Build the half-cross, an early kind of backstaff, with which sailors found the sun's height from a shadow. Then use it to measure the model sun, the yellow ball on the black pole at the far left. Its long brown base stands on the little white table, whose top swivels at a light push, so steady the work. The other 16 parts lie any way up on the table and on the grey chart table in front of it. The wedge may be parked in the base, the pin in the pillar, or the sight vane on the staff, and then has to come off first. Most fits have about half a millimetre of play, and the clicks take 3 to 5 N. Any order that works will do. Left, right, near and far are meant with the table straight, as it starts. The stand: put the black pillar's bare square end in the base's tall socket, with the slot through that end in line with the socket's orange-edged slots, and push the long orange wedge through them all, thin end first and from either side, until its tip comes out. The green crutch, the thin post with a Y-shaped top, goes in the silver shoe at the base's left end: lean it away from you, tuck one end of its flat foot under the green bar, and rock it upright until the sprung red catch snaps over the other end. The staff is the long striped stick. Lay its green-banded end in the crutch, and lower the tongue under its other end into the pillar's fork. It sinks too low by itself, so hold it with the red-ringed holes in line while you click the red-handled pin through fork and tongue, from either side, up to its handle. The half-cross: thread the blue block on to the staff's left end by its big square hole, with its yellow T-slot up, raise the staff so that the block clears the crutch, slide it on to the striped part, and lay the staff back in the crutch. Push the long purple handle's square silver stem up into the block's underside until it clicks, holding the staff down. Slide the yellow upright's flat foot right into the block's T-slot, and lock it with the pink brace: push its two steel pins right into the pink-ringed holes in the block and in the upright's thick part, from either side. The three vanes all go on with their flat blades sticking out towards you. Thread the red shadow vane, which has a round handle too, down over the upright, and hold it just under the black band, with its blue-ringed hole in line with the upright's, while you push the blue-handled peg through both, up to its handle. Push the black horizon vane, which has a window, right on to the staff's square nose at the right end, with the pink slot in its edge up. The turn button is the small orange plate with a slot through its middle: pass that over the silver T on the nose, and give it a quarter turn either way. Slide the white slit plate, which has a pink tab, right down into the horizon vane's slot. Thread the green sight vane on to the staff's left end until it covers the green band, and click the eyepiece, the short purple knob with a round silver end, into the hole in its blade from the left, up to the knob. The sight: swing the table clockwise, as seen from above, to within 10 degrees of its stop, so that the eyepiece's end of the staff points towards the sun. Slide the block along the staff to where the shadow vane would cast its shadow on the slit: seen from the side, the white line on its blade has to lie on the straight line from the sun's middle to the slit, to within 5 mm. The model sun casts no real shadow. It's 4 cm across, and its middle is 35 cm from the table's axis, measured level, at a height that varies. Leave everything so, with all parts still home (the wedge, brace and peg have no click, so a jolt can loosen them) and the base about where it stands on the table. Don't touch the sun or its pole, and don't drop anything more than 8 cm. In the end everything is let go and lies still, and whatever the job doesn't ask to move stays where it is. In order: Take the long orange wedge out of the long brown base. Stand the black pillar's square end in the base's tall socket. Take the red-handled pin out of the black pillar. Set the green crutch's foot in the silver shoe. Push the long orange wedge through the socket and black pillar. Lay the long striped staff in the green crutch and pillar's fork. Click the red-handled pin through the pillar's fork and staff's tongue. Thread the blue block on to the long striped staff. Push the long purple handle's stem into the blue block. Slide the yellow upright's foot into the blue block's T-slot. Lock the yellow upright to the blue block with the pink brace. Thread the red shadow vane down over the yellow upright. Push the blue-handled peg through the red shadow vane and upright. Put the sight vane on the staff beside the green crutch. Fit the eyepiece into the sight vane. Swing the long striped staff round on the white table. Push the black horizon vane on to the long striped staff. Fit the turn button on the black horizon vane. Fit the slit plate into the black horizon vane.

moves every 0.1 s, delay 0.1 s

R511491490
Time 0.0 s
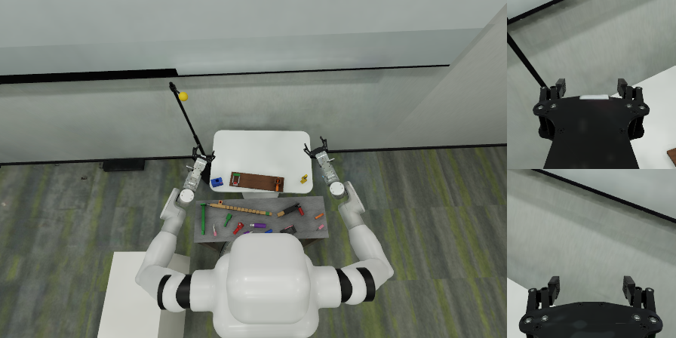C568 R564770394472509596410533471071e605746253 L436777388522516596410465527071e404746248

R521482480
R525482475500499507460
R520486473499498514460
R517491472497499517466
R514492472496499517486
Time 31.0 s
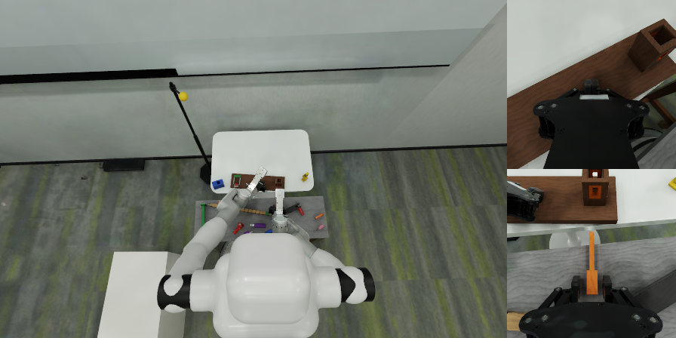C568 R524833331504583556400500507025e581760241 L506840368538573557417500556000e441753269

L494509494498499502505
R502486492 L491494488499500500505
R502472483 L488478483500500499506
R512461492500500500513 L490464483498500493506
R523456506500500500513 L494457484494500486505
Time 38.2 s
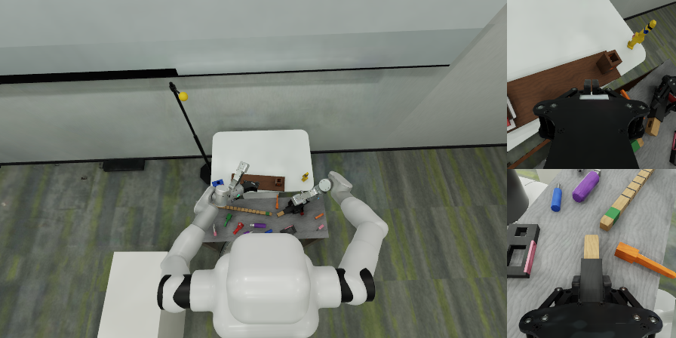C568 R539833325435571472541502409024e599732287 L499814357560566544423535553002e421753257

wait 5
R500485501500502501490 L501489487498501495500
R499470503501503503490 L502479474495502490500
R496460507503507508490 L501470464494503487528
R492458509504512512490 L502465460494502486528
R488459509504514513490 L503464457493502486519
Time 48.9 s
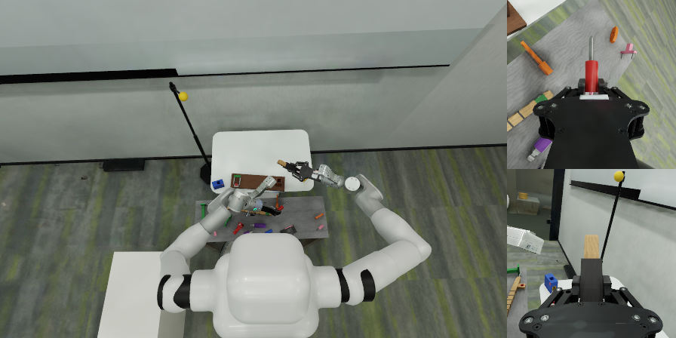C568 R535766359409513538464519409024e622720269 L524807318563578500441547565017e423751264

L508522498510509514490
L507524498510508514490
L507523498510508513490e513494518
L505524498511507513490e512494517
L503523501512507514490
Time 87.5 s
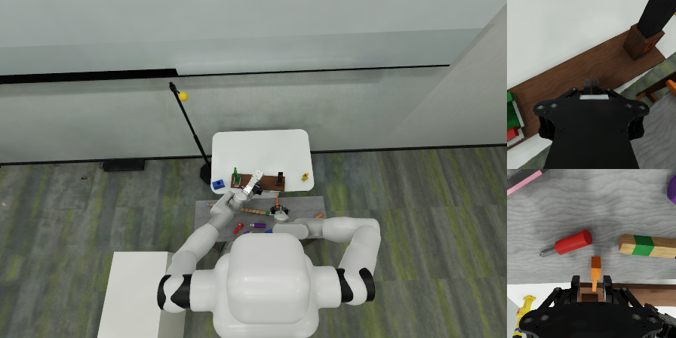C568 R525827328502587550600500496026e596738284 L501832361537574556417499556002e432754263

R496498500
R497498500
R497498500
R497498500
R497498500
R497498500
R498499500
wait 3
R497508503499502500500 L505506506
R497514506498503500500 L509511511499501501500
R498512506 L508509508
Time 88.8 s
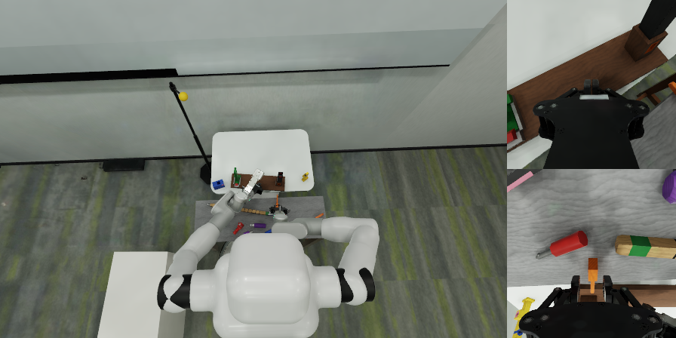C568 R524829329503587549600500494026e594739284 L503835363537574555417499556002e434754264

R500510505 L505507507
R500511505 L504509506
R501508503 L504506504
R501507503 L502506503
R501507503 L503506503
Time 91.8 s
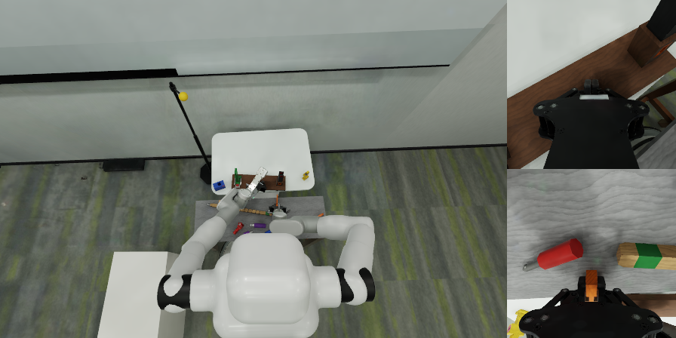C568 R524834331503587549600501494011e591739286 L506840367538573556418500557001e441752271

L494509494498499501505
L494509495498499501505
L494509495498500501505
L493509494
L492509494498499502505
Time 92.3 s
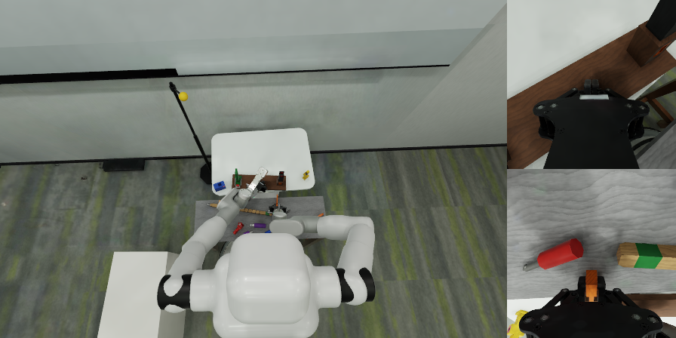C568 R524834331503587549600501494011e591739286 L507840367539573556418500557001e442752272

L492509494498499502505
L493509494
L493509494
L493509494
L493510494
L492512494
L492512494
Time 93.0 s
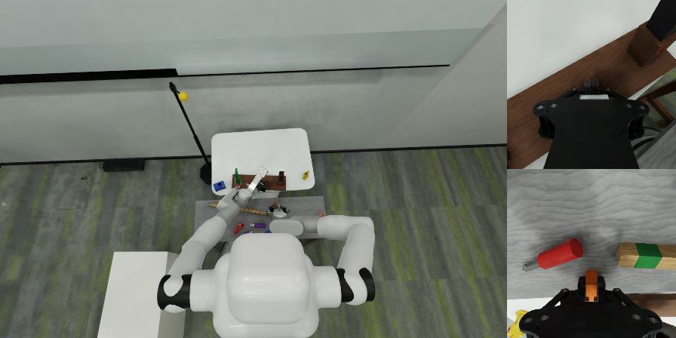C568 R524834331503587549600501494011e591739286 L507840367539573556418500557001e442752272

L491512493
L490511493498499502500
L490511493498499502500
L490512493498500502500
L490512493498500502500
L490511493498499503500
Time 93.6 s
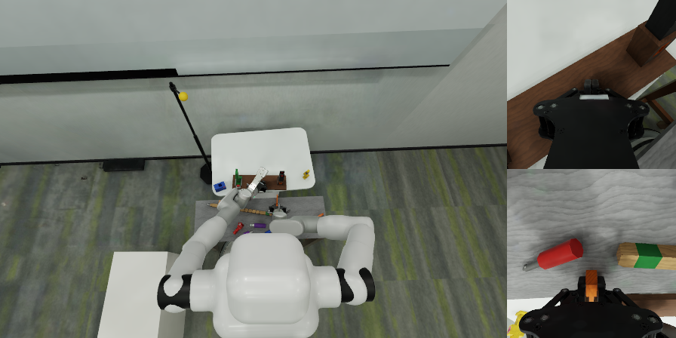C568 R524834331503587549600501494011e591739286 L507840367540573556418500557001e442752272

L490511493498499503500
L490512493498499502500
L491512493498499502500
L491512493497500502500
L491511492497500502500
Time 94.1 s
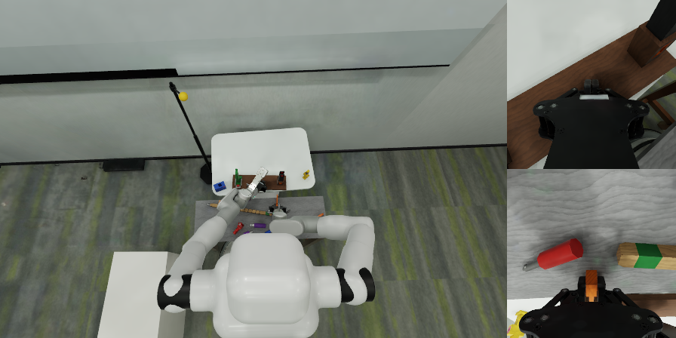C568 R524834331503587549600501494011e592739286 L507840368539573557418500557001e442752272

L490511492498499502500
L491512492498499502500
R500487502 L492512492498499502500
R500474504 L492512492497499502500
R502485513 L491512492497500502500
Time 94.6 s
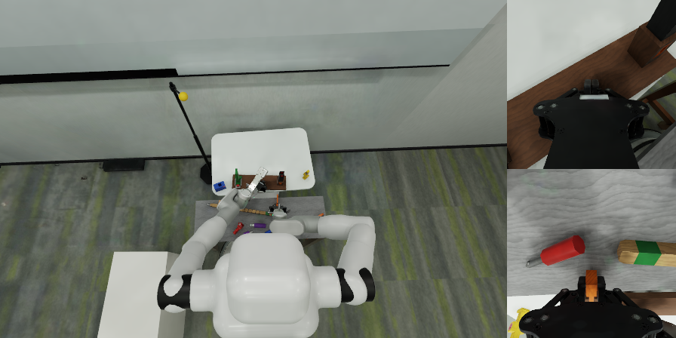C568 R524830332503587549600500494011e592739286 L507840368539572557418500557001e442752272

R504502518 L491511492497500502500
R506510517 L491511492497499502500
R503507514501501500490 L492512492498499502500
R500504509 L492512492498499502500
R500502507 L492512492497500502500
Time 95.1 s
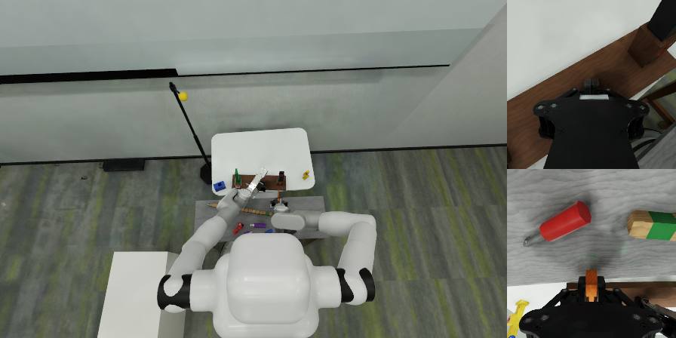C568 R526832338503587549600500494011e592737288 L507840368539572557418500557001e442752272

R499500508 L492511492497500502500
R499499509e497496507 L492511492497500502500
R499499509e496495507 L492512492498499502500
R499499509 L492512492498499502500
R500500509 L492512492498499502500
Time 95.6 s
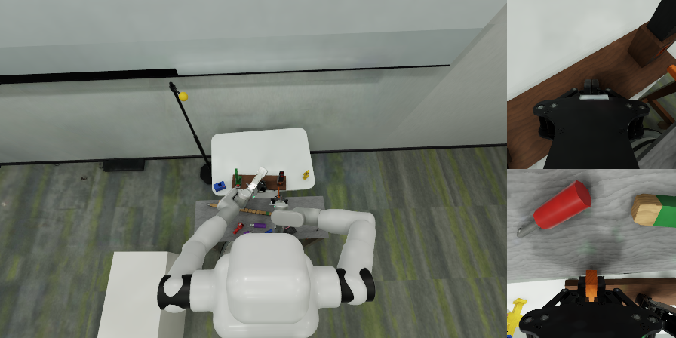C568 R527832342503587550600500493012e591736289 L507840368539573557418500557001e442752272

R499500505 L491512492497500502500
R499499502 L491512492497500502500
R498499501 L491511492497500502500
R498499501 L491511492498499502500
R498499500 L491512492498499502500
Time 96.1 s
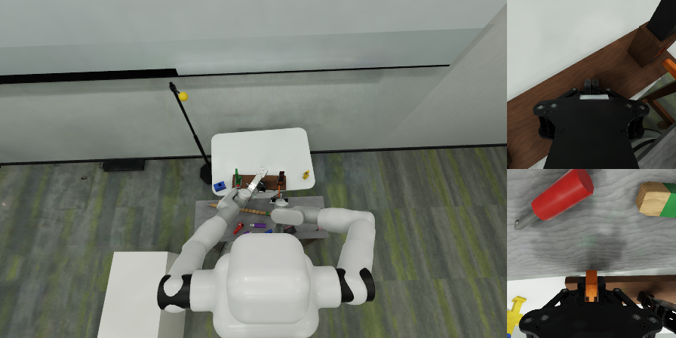C568 R527832344503587550600500494012e591736290 L507840368539573557418500557001e442752272

R498499500 L492512492497499502500
R498500500 L492512492497500502500
R498500500 L492511492497500502500
R498499500 L492511492498499502500
R498499500 L492512492498499502500
R498500500 L492512492498500502500
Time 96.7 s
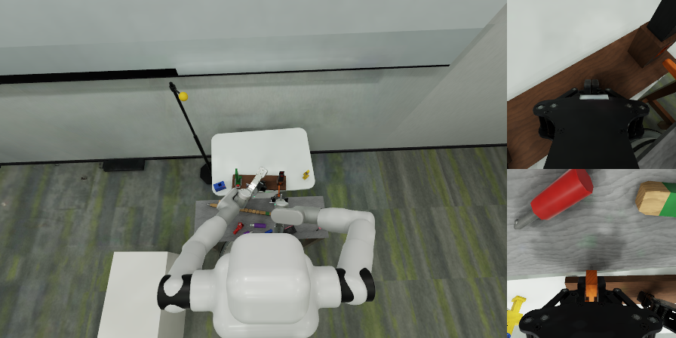C568 R527832344503587550600500494012e591736290 L507840368539573557418500557001e442752272

R498500500 L492512492497500502500
L491512492497499502500
L491511492497499503500
L491511492497499503500
L492512492498500502500
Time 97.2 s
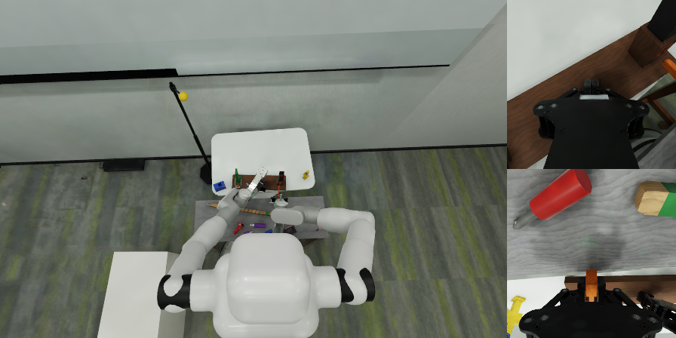C568 R527832344503587550600500494012e591736290 L507840368538573557417500556001e442752272

L492512492
L492512492498500502500
L492512492497499502500
L492511492497499502500
R502500500 L492511492497500502500
R504499501500499500490 L492512492497500502500
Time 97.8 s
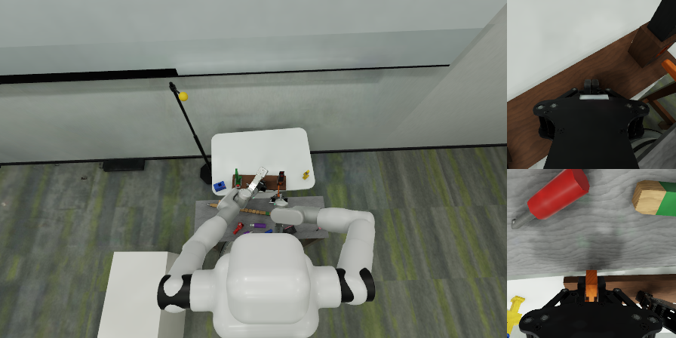C568 R526832344503587550600501493012e591736290 L507840368539573557418500557001e442752272

R506499501500498500490 L492512492498500502500
R507499502500497500490 L492511492498499502500
R507500503 L492511491497499502500
R506500503 L492512491497499502500
R503499505 L492512492497500502500
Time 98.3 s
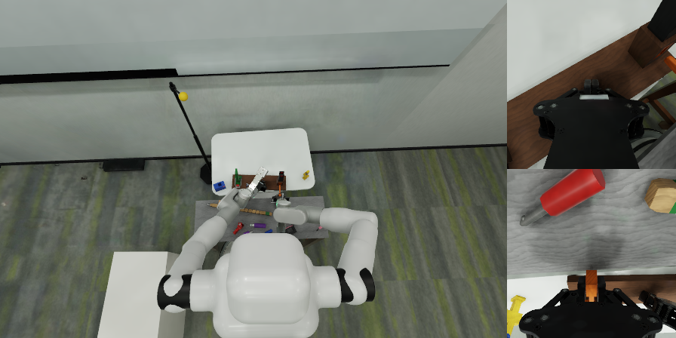C568 R528832344501587549600501496012e593735290 L507840368538573557418499557001e442752272

R502499507 L492511492
R502499507 L492511492
R500499505 L492512491
R500499505 L492512491
R499499505 L492511492
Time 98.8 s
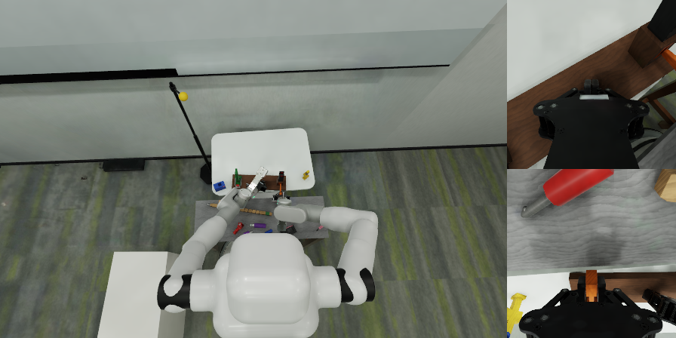C568 R529833346501587549600501496012e593734290 L507840368539573556418500557001e442752272

R500498505 L492511492
R500498505 L492512491
R500499507 L492512492
R501499508 L492511492
R501499509 L492511491
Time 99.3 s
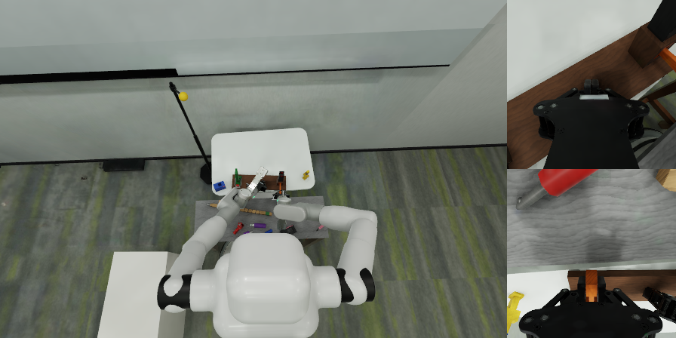C568 R529833348501587549600501496012e592734291 L507840368539573556418500557001e442752272

R501499509 L492512491
R501499509 L492512492
R501498511 L492511492
R501497512 L492511492
R500498508 L492512491
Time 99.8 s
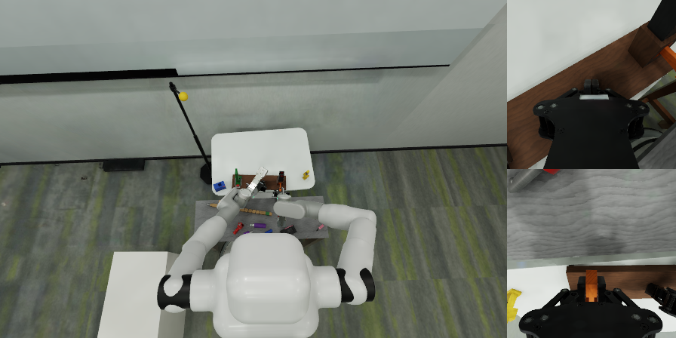C568 R529833352501587549600501496012e591734292 L507840368539573556418500557002e442752272

R500499508 L492512491
R500499509 L492512492
R500499508 L492511492
R500498508 L492511492
R500498508 L492512491
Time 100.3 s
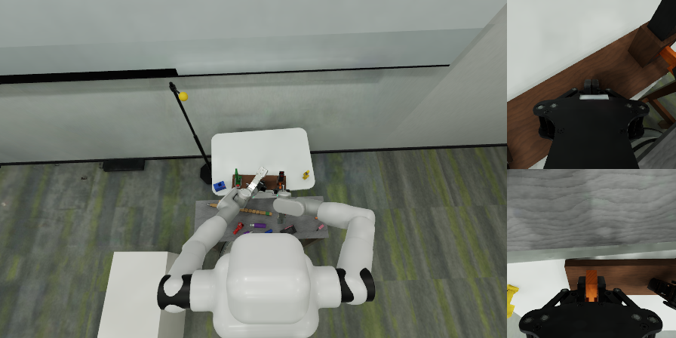C568 R529833355501587549600501496012e590734293 L507840368539573556418500557002e442752272

R501498508 L492512491
R500499508 L492511492
R500498508 L492511492
R500498508 L492512491
R500497508 L492512491
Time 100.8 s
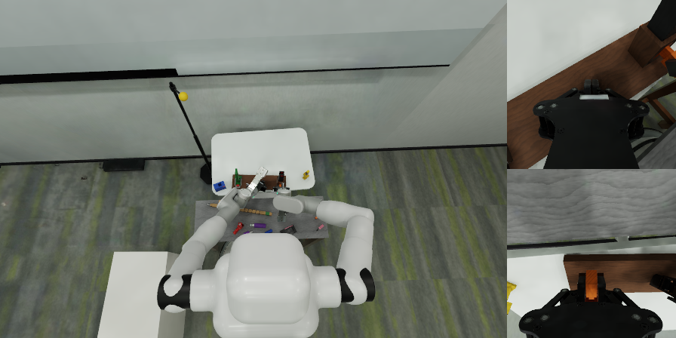C568 R529833357501587549600501496012e589733293 L507840368539573556418500557002e442752272

R500497509 L492511492
R500500500500500500490 L492511492
R500500500 L492512491
L492512491
L493511492
L493511492
R500500500500500500515 L492512492
R500500500500500500515 L492512491
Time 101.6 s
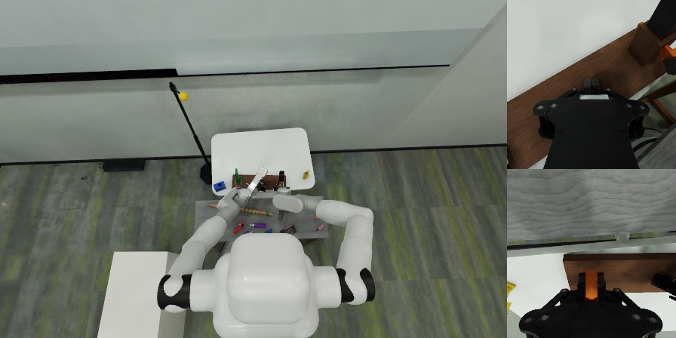C568 R529833358501587549600501496013e588733294 L507840368539573556418500557002e442752272

R500500500500500500512 L492511491
L492511492
L493512492
L493512492
L493511491
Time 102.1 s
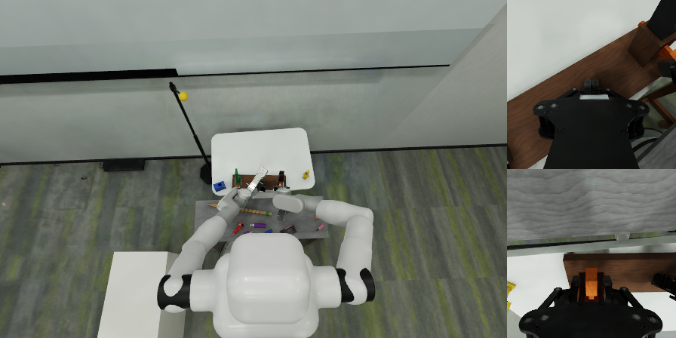C568 R529833358501587549600501496025e590733293 L507840368539573556418500557001e440752271

R500486493 L489494487499499501505
R500472485 L487477482500500500505
R511468487 L493476486501506500500
R522471493 L500482492502511501500
R528476496 L497491494501512503500
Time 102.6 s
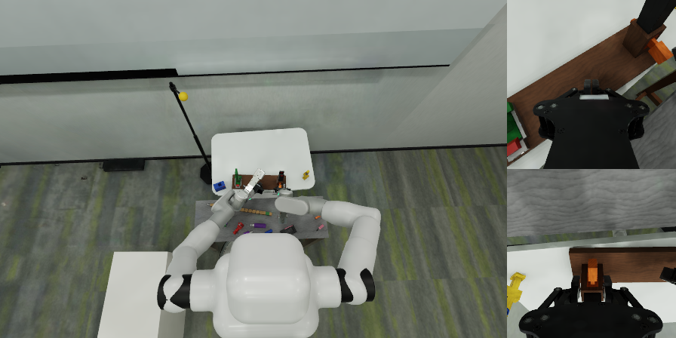C568 R533823352501587548600501496025e597729292 L502833362540574554422498562002e431752267

R530481500 L496492493500512504500
R535486502 L495491493500512504500
R538488504 L495492492500512504500
R539490505 L494492491499512505528
R539491506 L493491489499513506528
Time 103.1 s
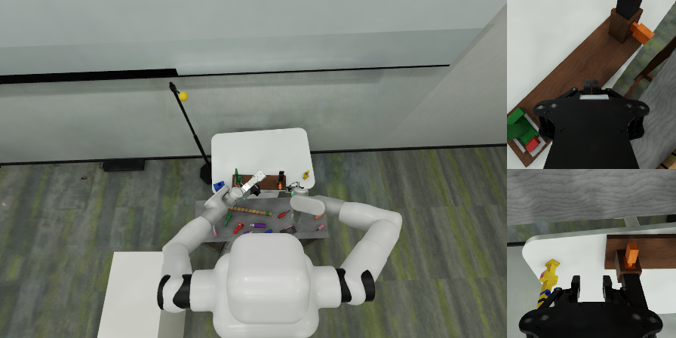C568 R548816353501587548600501497025e609721287 L500830358545578543437493577011e423748270

R533492506 L494492492500511505519
R529493506 L492492489499512506500
R528494506 L490491484498515508500
R521496504 L487488484499516509500
R510497503 L487489483498516510500
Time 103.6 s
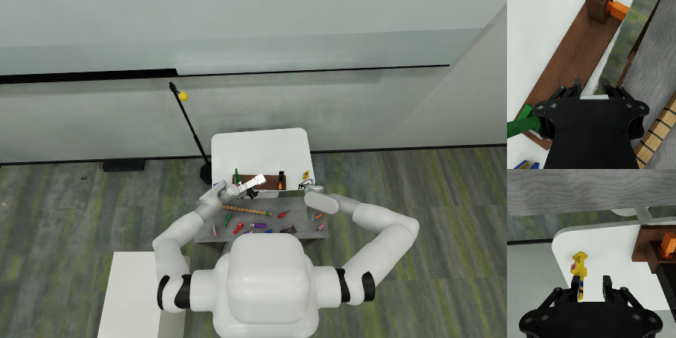C568 R562814355501587548600501496025e616716282 L494826351543585531459488590029e415742275

R501499502 L486491481497515511500
L485490482498515512500
L484492481498514512500
L485492480497513513500
L484494479497512514500
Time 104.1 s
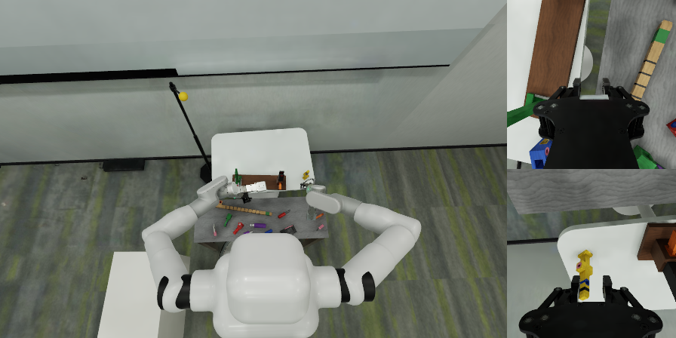C568 R562814355501587549600501496025e616715282 L486822341529594516485488598029e409734281

L485495481497512514500
L484498481497511515500
L485499482497510515500
L486501483497509516500
L487503487498507515500
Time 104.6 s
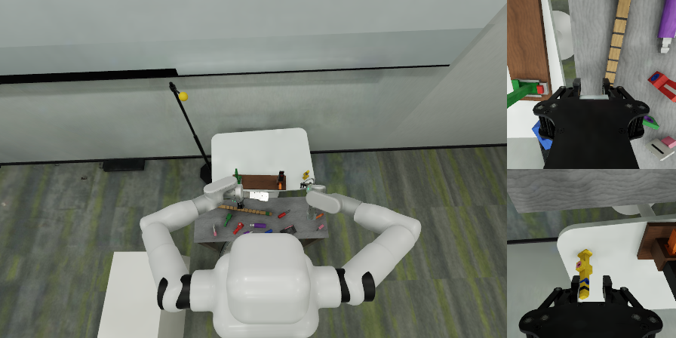C568 R562814355501587549600501496025e616715282 L477821332504600508506492600029e410727288

L492503491498505510500
L493505493498503509500
L492506495499502509500
L494506494499503508500
L494505495499502508500
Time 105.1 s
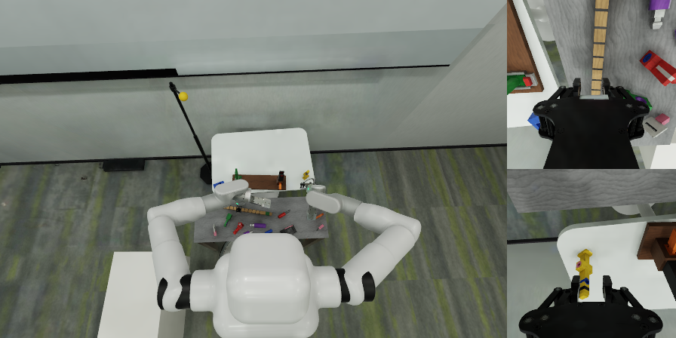C568 R562814355501587549600501496025e616715282 L474823329488599505513496599029e416724293

L496503497499501506500
L497504498499501505500
L495506499499501506500
L496507498499501506500
L498504499500501503500
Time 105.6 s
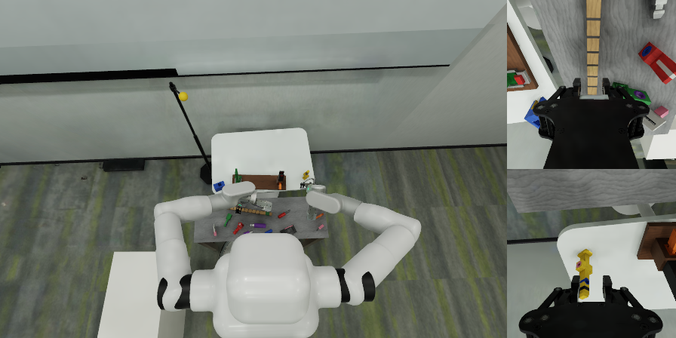C568 R562814355501587549600501496025e616715282 L472826328478597505515499599029e421724296

hold
hold
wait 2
L497507498499500501500
L496512498499500502500
L497514497
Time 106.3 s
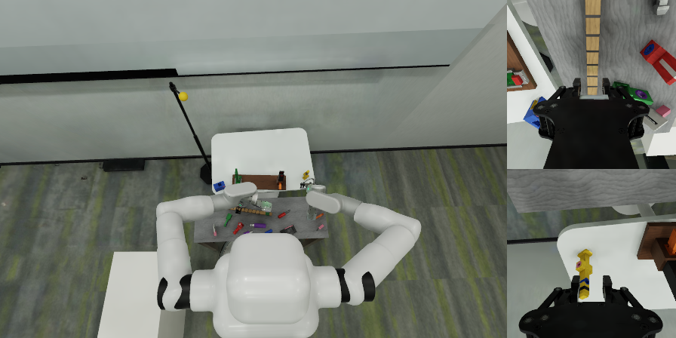C568 R562814355501587549600501496025e616715282 L471828328476597505516499599029e423724296

L499510497499500502500
L498509498
L499508499
L498509499
L499506499
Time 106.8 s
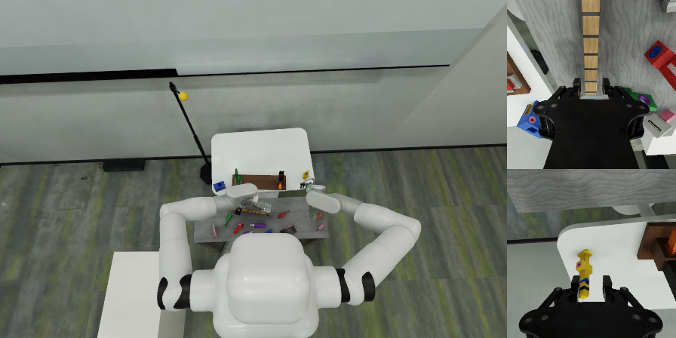C568 R562814355501587549600501496025e616715282 L470832328474596504516500599029e425727296

L499506499
L499507499
L499506498
L500503498500500499471
L501501499500500499471
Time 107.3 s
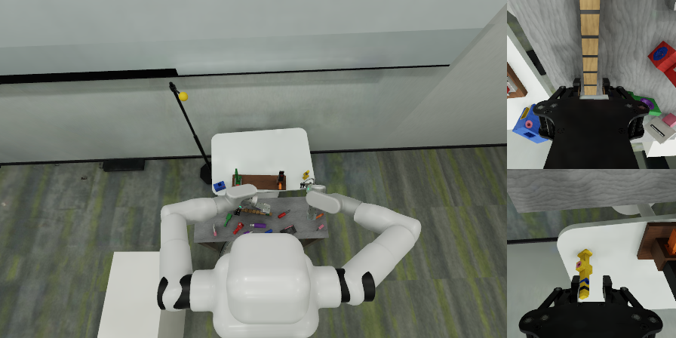C568 R562814355501587549600501496025e616715282 L470834328474596504516500599018e426728295

L501501499499500500482
L501501499499500500485
L501501499500500500485
L501501499500500499485
L501501498
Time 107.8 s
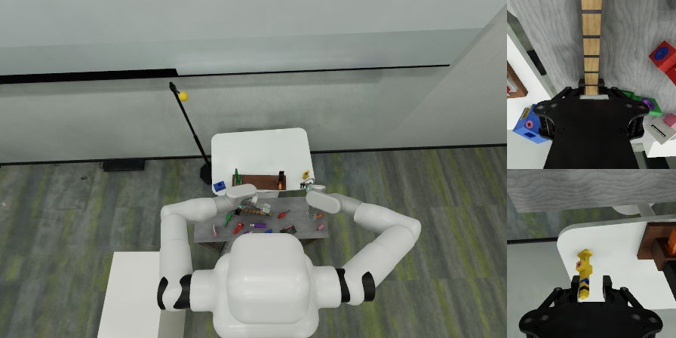C568 R562814355501587549600501496025e616715282 L470834328474597504516500599016e425728295

L501501498
L501501498
L501501498
L501501498
L501501498
L501501498
L501501498
L500485497498500499490
L500469496497500497490
L501461497493499492490
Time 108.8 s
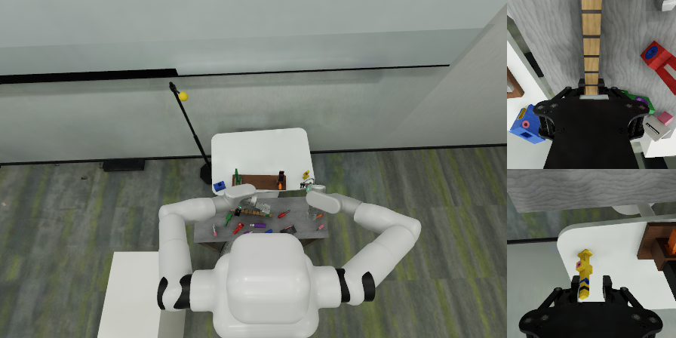C568 R562814355501587549600501496025e616715282 L469829326476597501516503599016e422725295

L504461492489499487490
L504462493489499486490
L505463494489499486490
L506465496489498485490e479479498
L506465497489497485490e481479498
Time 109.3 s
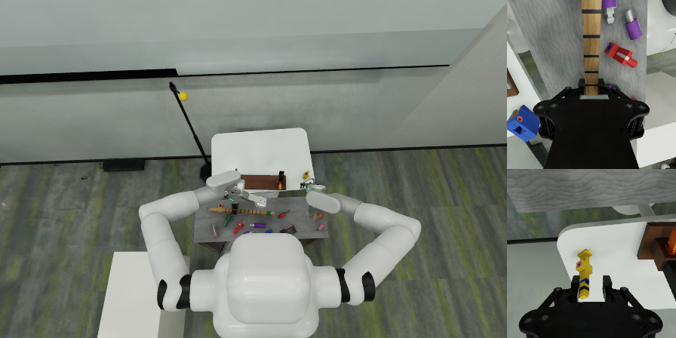C568 R562814355501587549600501496025e616715282 L473812320503597478516522596016e409717294

L503467500490496486490
L505469499490496486490
L506471502490495485490
L507471502490495485490e490487498
L506473503491494485490e491487499
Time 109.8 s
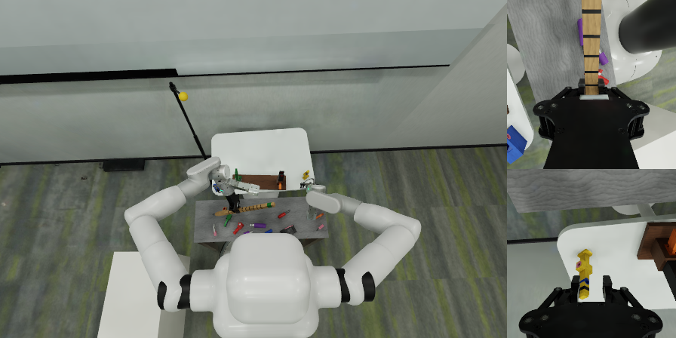C568 R562814355501587549600501496025e616715282 L477796317531586460518536591016e402712291

L504474505492494486490
L506476504491493486490
L509477505491492485490
L509478506491492485490e496497498
L508479506491491486490e497496499
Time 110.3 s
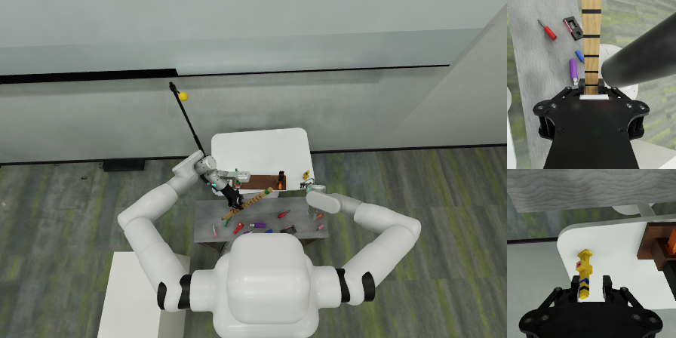C568 R562814355501587549600501496025e616715282 L482783319559565453519546587016e399711289

L506482508492491488490
L507482508492491487490
L509483508492490486490
L509484509492489486490
L509486509492489486490e499505496
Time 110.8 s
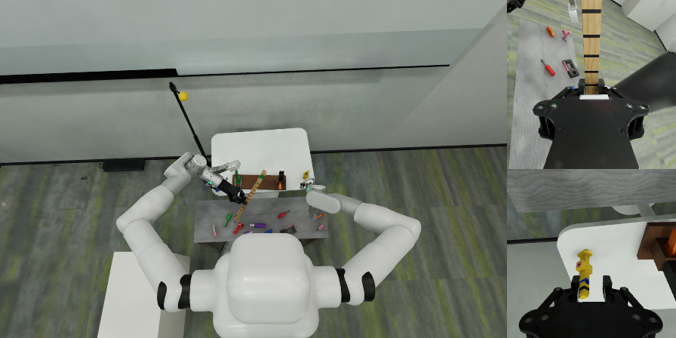C568 R562813355501587549600501496025e616715282 L487773323580541457516554583016e398713287

L510486510492489487490e499505497
L508491510492489489490
L510490511492488488490
L510491511492487488490
L510491511492487488490
